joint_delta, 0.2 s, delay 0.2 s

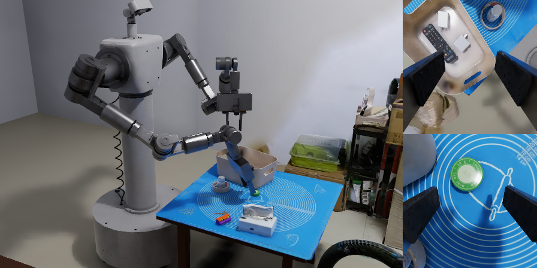R joints 150 -96 -142 -50 39 74 3, 570 -9 48, 30 25 -92, 64 -77 0, 71. L joints -127 -98 138 -111 -33 131 -12, 444 161 267, 4 -12 -99, -85 -52 3, 56. Camera 941 -1679 931, -32 88 -34, 94 34 0

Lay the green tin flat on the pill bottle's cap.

R510499492563578438333501 L501499501501501499500501
